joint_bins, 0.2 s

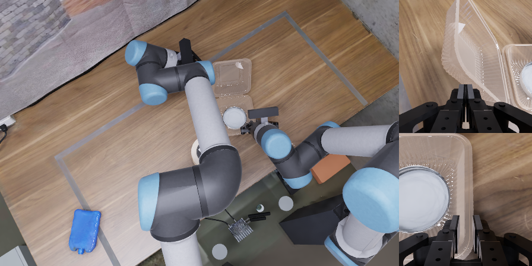R joints -175 -72 141 -185 -106 29, 455 -139 44, 44 -23 -87, -45 -89 0, 14. L joints -202 -40 65 -110 -140 97, 688 -95 114, -35 -68 -65, -89 45 0, 1. Camera 238 248 1252, 24 -16 -96, -57 -82 0

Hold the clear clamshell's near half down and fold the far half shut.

126 128 128 127 129 126 1 128 122 135 127 128 127 1
